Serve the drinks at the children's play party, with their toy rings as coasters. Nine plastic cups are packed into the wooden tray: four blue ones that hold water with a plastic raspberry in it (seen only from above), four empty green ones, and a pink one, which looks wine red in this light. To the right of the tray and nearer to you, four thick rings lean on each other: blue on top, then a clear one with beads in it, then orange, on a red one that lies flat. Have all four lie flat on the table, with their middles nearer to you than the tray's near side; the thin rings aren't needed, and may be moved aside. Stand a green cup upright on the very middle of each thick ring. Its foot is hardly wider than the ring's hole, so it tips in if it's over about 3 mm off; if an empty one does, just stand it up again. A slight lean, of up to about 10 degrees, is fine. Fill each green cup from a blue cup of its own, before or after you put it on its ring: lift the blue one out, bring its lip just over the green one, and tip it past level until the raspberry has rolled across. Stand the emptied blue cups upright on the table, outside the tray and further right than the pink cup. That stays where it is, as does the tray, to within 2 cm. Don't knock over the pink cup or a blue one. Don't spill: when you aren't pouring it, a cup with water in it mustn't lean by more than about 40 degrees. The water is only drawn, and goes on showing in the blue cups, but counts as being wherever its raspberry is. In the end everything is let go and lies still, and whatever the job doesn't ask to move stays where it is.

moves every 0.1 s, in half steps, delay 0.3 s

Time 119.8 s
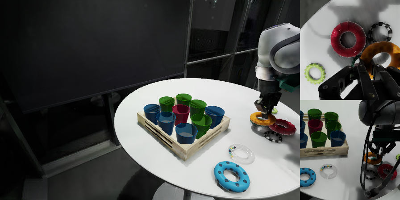C530 R618599377515598489413508452015e646456302

R451494450503468517490
R462498455504472515490
R468500465504474515490
R477498469503480512490
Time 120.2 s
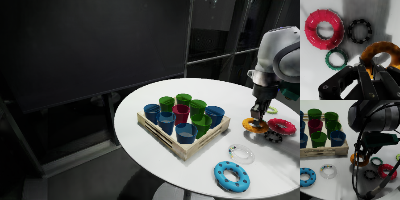C530 R605601370506600494424501435015e645455300

R489508477500488509490
R498516486499492506490
R503514490499496506490
R503520493500496504490
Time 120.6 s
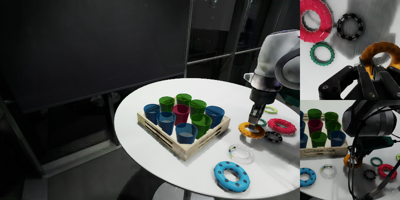C530 R601603367502600496431499428015e645455299

R503522493
R505518494
R507516495
R509514495
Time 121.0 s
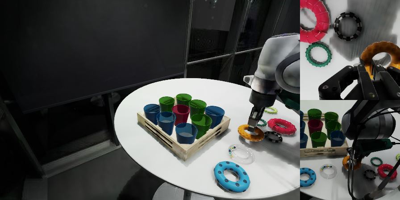C530 R600605366501600496431498428015e644456301

R510512494
R511510492
R511506490
R511502490
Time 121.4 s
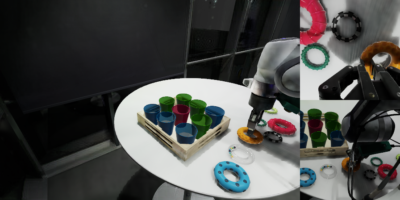C530 R600608366500600496431497428015e644457302

R512498488
R512496488
R512496488500496500530
R511496490500496500530
